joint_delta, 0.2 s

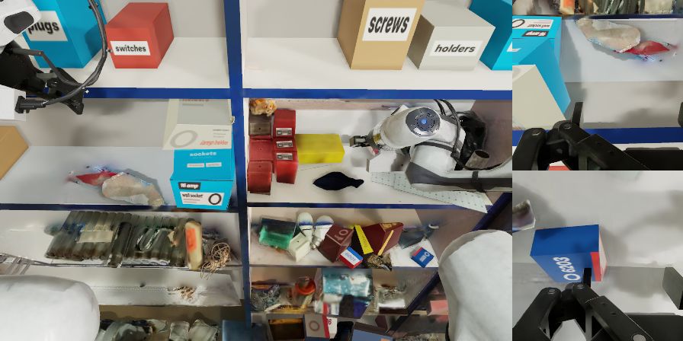R joints 109 -74 -116 -113 -130 149 66, 693 -347 387, 67 4 -74, -6 100 -1, 69. L joints 2 -63 8 -161 6 127 5, 349 365 736, 47 2 -88, 0 100 2, 88. Camera -110 -2 1035, 72 2 -69, 2 -100 0

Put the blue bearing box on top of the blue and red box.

R478495508498458522516508
